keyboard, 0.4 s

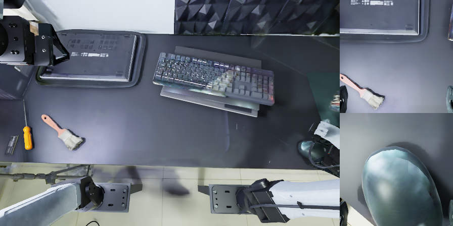R 489 542 83, -10 99 4, 66 4 75, 98. L -264 254 236, 3 88 48, 100 -2 -3, 98. Camera 571, 0 92 39, 100 0 0

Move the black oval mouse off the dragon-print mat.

R> x6
